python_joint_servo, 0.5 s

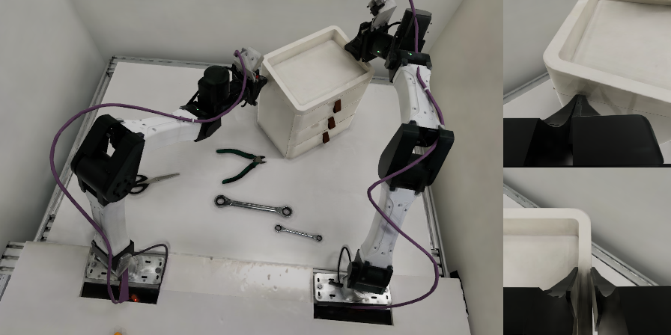R joints -8 131 126 -19 -40 -16, 632 -264 273, 76 57 -30, 60 -80 0, 15. L joints -32 111 75 33 7 1, 494 -21 249, 78 -62 -6, -62 -78 0, 0. Camera -123 -25 896, 46 2 -89, 8 -100 2
right.servo_j([-0.140, 2.280, 2.201, -0.328, -0.702, -0.278])
right.gripper.move(0.015)
left.servo_j([-0.555, 1.945, 1.312, 0.569, 0.119, 0.020])
left.gripper.move(0.000)

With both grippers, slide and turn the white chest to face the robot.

right.servo_j([-0.060, 2.200, 2.056, -0.212, -0.533, -0.190])
right.gripper.move(0.000)
left.servo_j([-0.501, 2.047, 1.461, 0.521, 0.173, 0.019])
